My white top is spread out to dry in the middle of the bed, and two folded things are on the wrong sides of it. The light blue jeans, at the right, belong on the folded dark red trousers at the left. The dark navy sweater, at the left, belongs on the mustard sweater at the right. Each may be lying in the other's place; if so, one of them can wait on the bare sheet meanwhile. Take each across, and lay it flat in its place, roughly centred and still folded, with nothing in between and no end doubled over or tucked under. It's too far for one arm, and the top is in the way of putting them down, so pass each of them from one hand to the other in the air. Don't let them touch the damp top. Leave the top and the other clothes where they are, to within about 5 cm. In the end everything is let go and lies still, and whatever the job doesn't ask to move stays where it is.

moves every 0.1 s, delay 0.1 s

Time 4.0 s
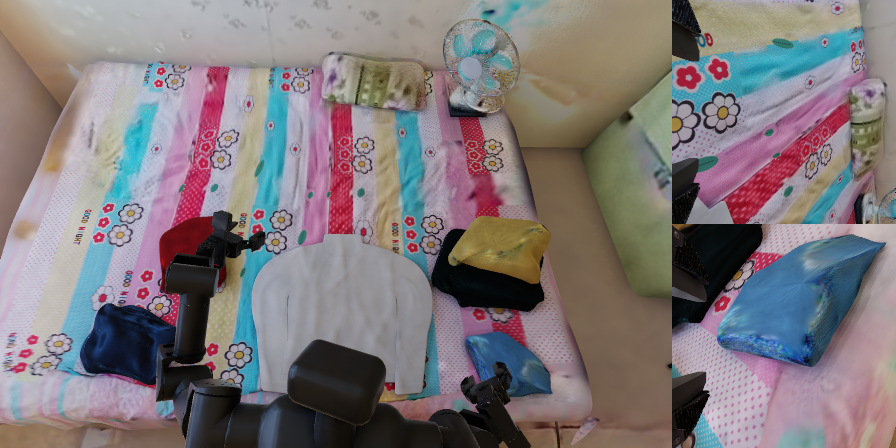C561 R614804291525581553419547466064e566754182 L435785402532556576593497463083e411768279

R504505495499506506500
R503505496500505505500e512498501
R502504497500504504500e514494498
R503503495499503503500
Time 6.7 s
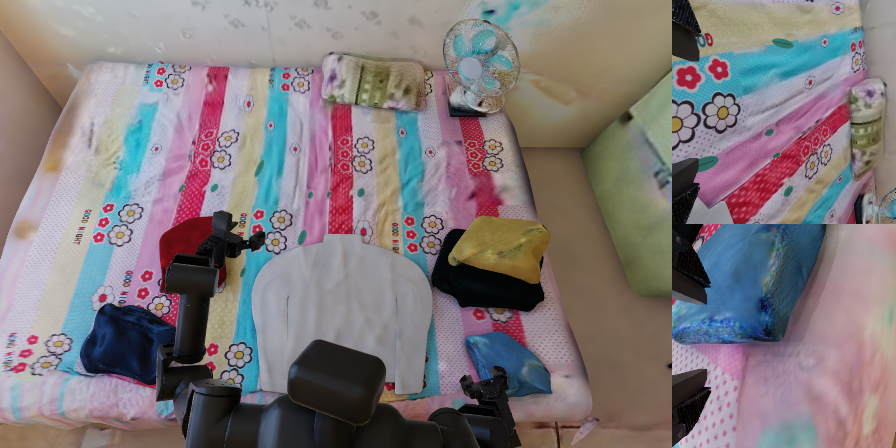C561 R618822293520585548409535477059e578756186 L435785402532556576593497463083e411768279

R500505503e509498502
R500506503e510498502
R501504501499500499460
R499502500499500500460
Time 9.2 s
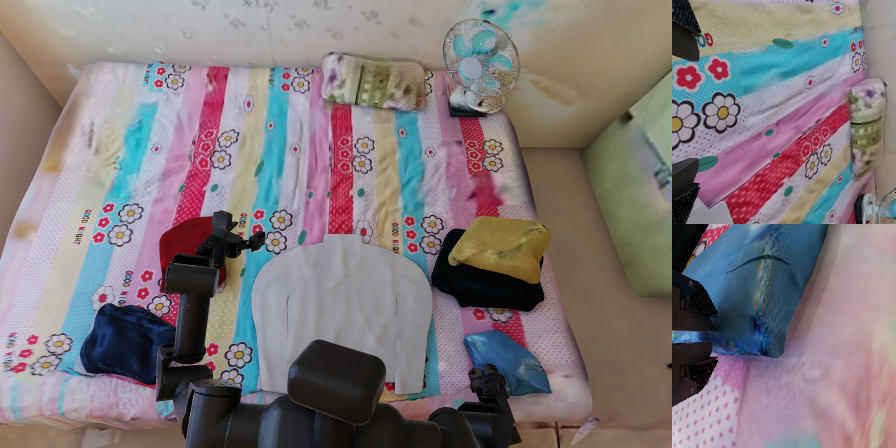C561 R620823295522584549410537478010e581756187 L435785402532556576593497463083e411768279

R498492499500500497491
R501479501501499493491
R506467505503499489491
R505471507503499491491
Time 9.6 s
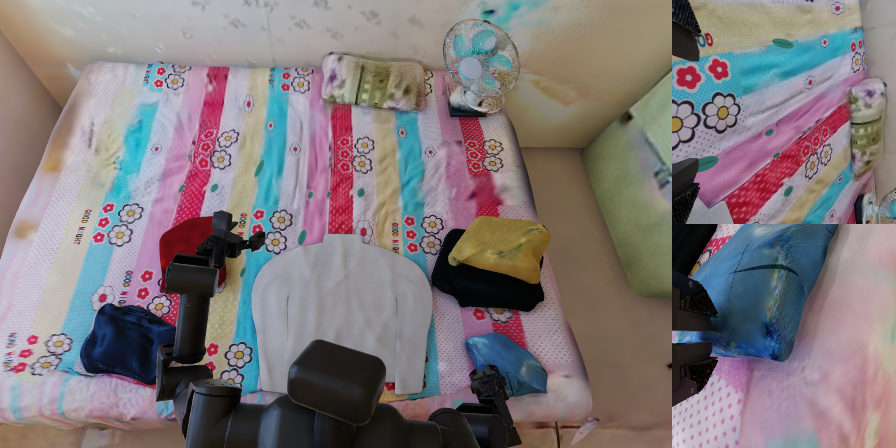C561 R621818294528582549412543478010e582754186 L435785402532556576593497463083e411768279

R504472506502499491492
R506466506503499488491
R505467508503498489491
R504470507503497490492
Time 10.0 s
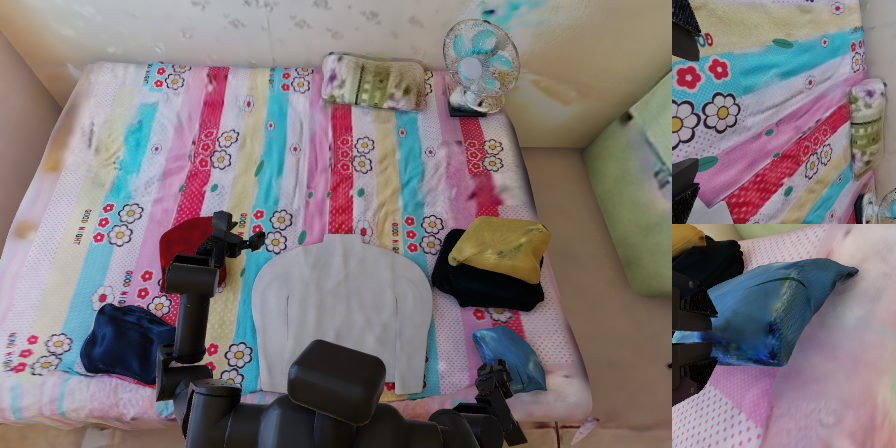C561 R624805296540575552420556480009e585752186 L435785402532556576593497463083e411768279

R505467509503495489492
R504472508503496490492
R506471510503494489492e499494495
R507468511503491488492e495491491
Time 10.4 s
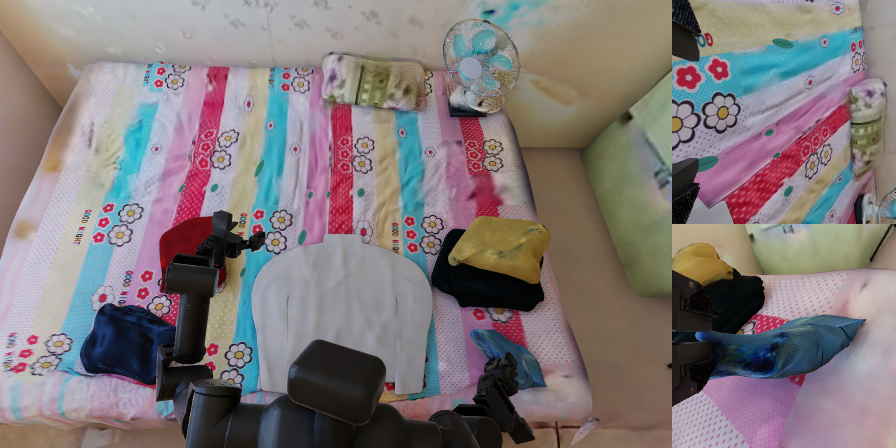C561 R627793299547567558431568478009e589748184 L435785402532556576593497463083e411768279

R505475509503493491492
R508473508503494489492
R509467511503492487492
R507471510503493489492
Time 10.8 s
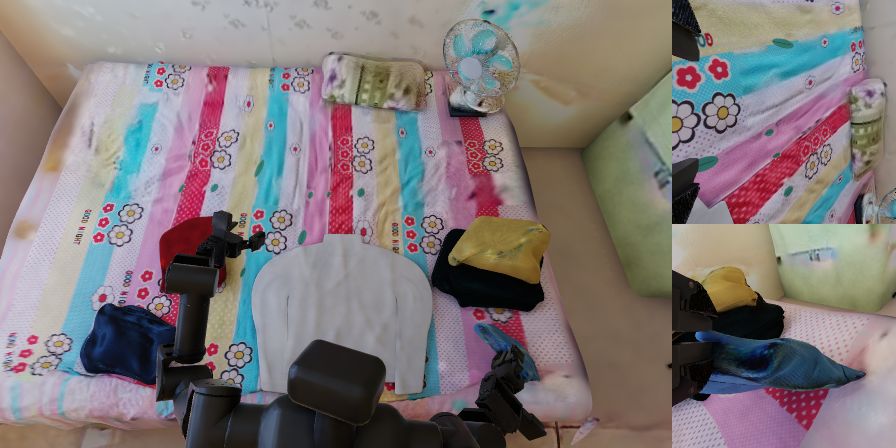C561 R629783303550557565444579474009e587744181 L435785402532556576593497463083e411768279

R508471510503493489492e492496493 L503498499500499498500
R509467511504492487492e490495493 L506496497499497496500e504502500
R511472508503494489492 L506496497499498496500e503502500
R510472508503494489492 L510493495498496493500
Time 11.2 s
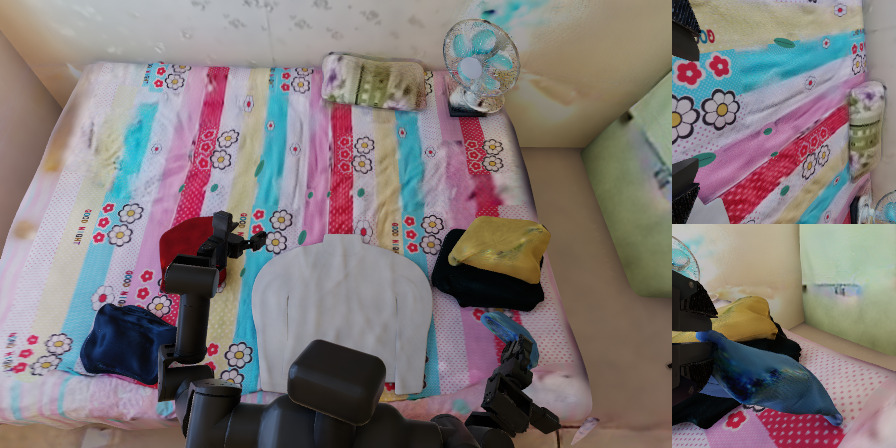C561 R631772307550546573460587472009e586740178 L437785402532556576593494465083e413769279

R509467511504492487492 L516490493498493489500
R508471509503494489492 L516489495499495490500
R499475512504493490492e497500499 L516488493498494489500
R489474519506490490492e498502500 L519485491497491486500
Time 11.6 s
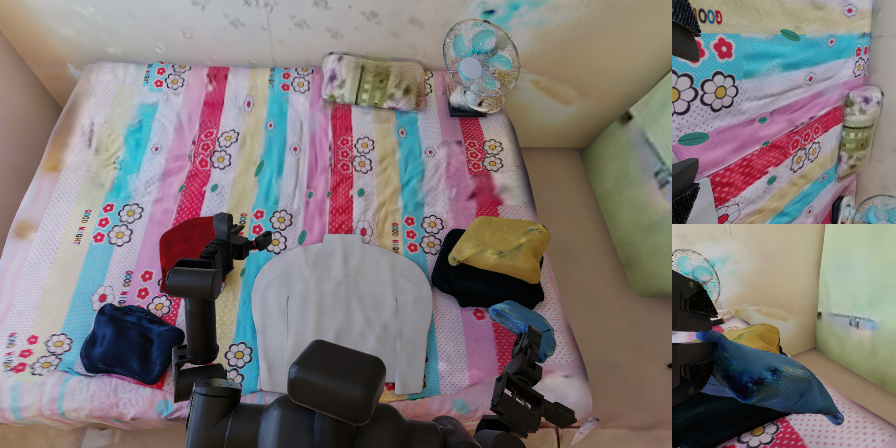C561 R634762310549537579474592473009e587737177 L441782399533555577594483471083e420772280

R492480514505493493492 L516488494499495489500e522505502
R487487513504494496492 L512489496499496491500e515503501
R476489517505493497492 L510492494498494491500
R468488522507491497492 L517489493498494489500
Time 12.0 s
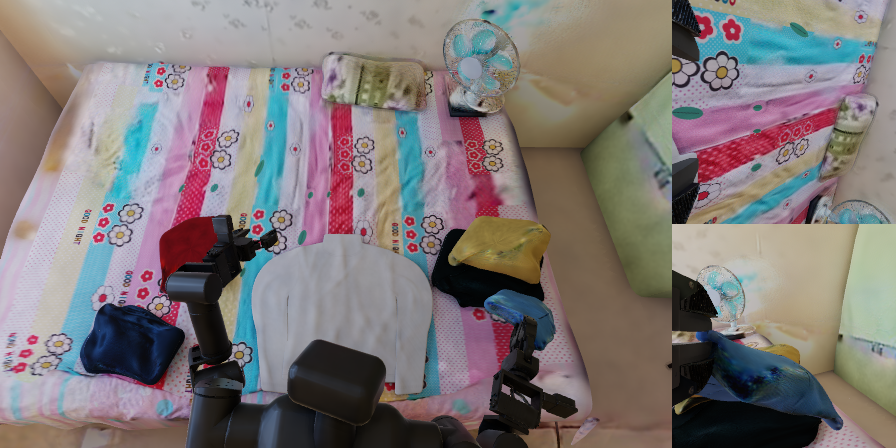C561 R628755317543527586486596476009e587737177 L448778396534552578592466482083e431774281

R478491515505494499492e498511504 L510491496499496493500
R479492514504494499492e496513505 L508493496499496493500
R475490517506493498492 L512493494498495491500
R468489521507491498492 L517492493497495488500
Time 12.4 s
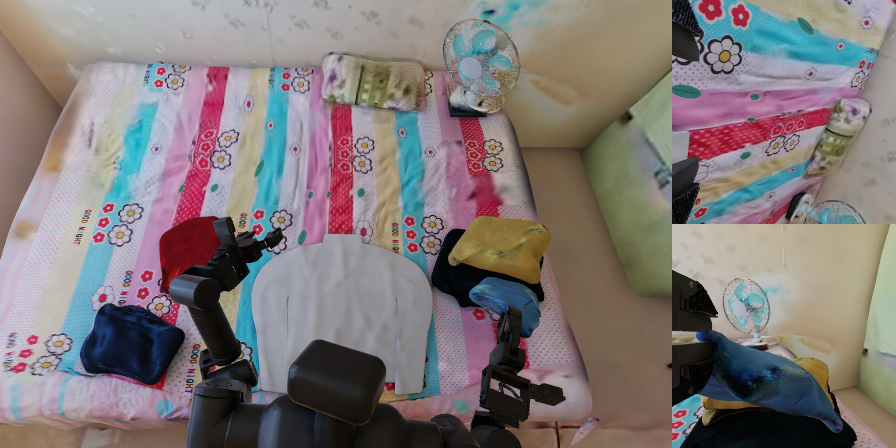C561 R619752323535521592490598482009e587741179 L453775394534550580589456490083e439775281

R478493515505494499492 L510495495498496492500
R478492515505494499492 L511494496499496492500
R474490518506492498492e500517511 L512493494498494491500
R467489521507491498492e500520514 L516495491497495490500
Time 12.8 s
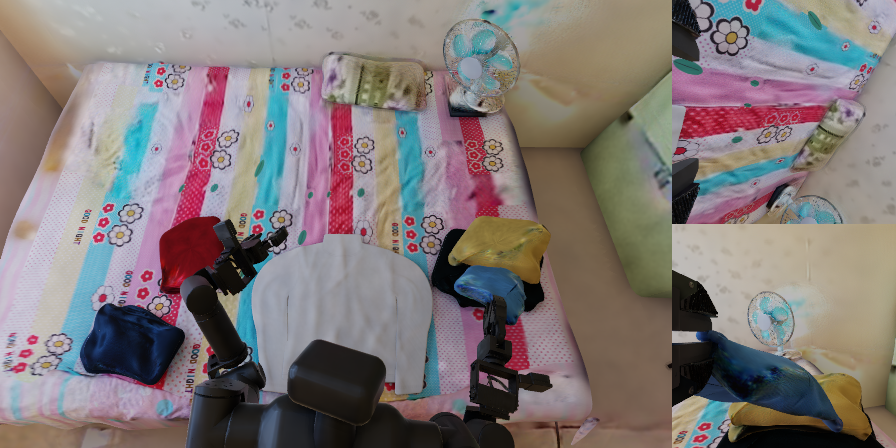C561 R608750329525514596493599487009e589744182 L457771392534547581583445497083e443777279

R480492514505495499492 L511497494498497493500e492505486
R478492515504494499492 L512496494498496493500e496504486
R473491518505493498492 L513495493497495491500
R467489521507491498492e502520519 L518493491497495489500
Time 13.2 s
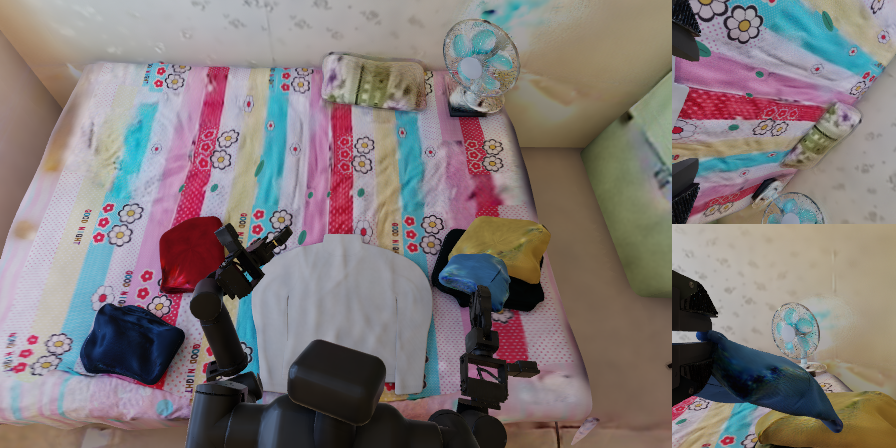C561 R599748336517508598496600493009e590750187 L462769390534546582576435505083e442778274

R477492515505494499492e497516513 L512495494498496493500e493504486
R479494515504496500492 L513495493499497494500e495504486
R474496518503496500492 L513494492498495492500
R467496521504495500492 L517492491497494490500
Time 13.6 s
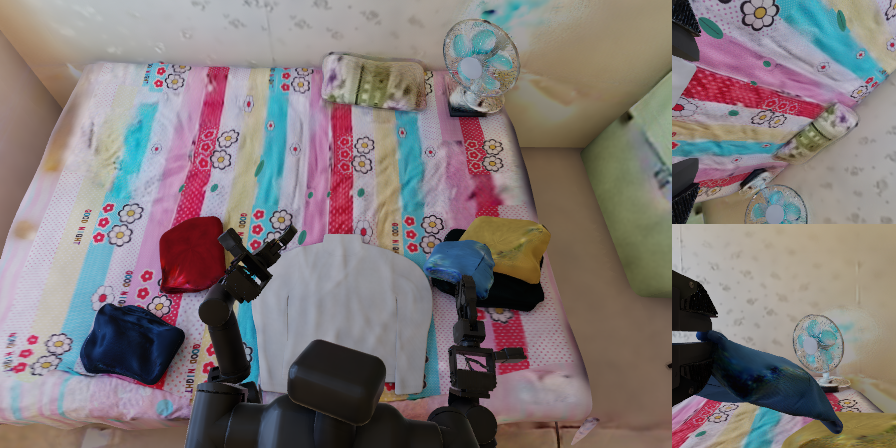C561 R588746342509502600498600498009e591756194 L467766387533544584567427512083e442780269

R478496514503497500492 L513495494498497493500e494502488
R478498515502497500492 L513495494499497493500e495502489
R474499519e485524524 L513494493498495492500
R467499521502498500492e479527528 L517492491497495490500
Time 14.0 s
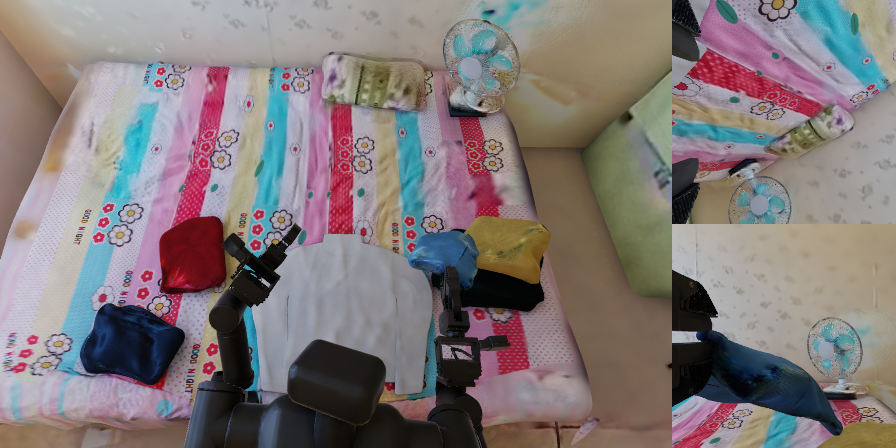C561 R580746348505500600498600500009e591762201 L471763386532542585558420517083e442781264

R476499515502498501492 L512494494498496493500e494501490
R477499515502498501492 L512495493499496493500e496501490
R474499518502498500492 L514494492498495492500
R467499521502497501492 L517492491497495490500
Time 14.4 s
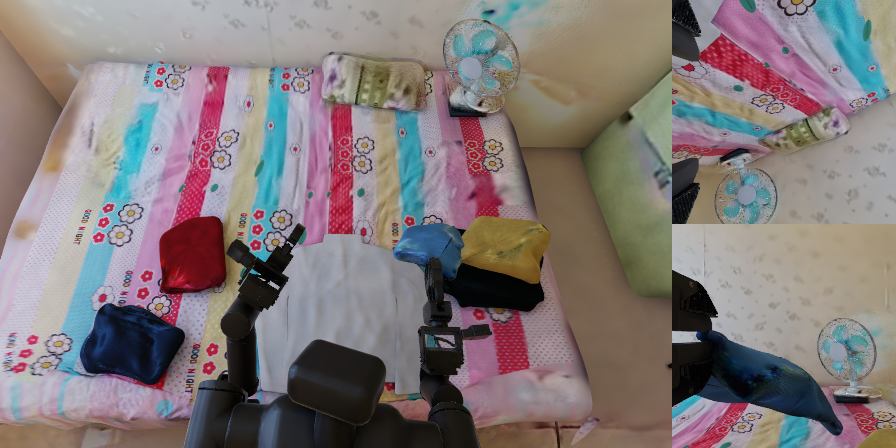C561 R570747355504499600499600501009e584771210 L476761383531541586547415524083e443781260

R477499515 L513493494498497493500e494500495
R477499515 L512494494499496493500e496501494
R473499518502499499492 L514493492498495491500
R466499521502497500492e494509529 L518492491498495490500
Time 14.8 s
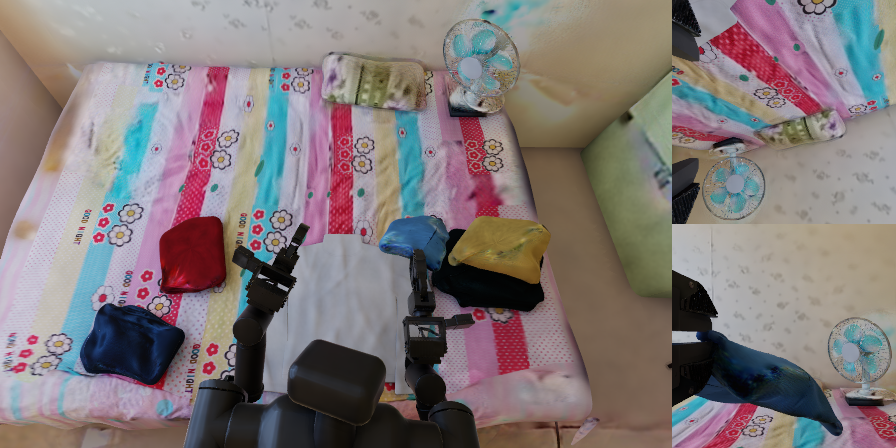C561 R559748362501498600498600502009e578776219 L481757381529539587533410530083e444782258

R477499515e504504523 L512494494499497493500e496500499
R477498514502498500492 L513494493498497493500e497500499
R473499518 L514492493498495491500
R467500521502498500492 L518489492498494490500
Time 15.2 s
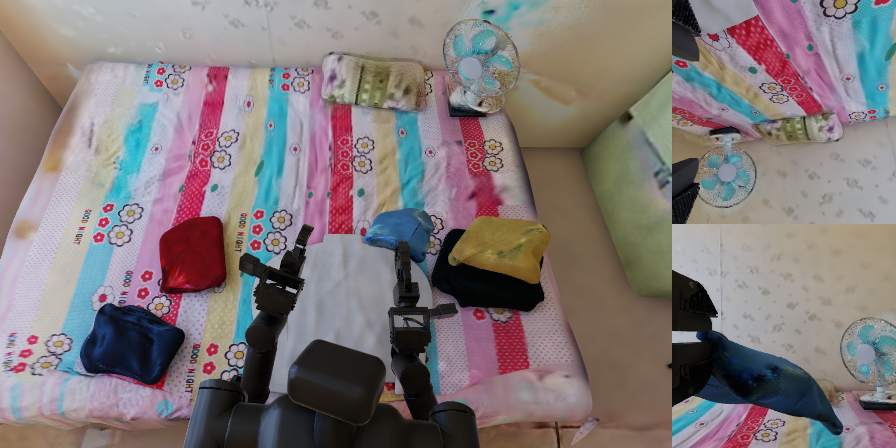C561 R549749369499497600498600503009e575779229 L486755378528538588519408534083e446782256

R478499514e503502523 L513494494498496493500e497500504
R479498514502498500492e506500525 L515494495499498494500e498500506
R473498518503498499492 L516493495499497493500
R466498521503497500492 L519493495498496492500
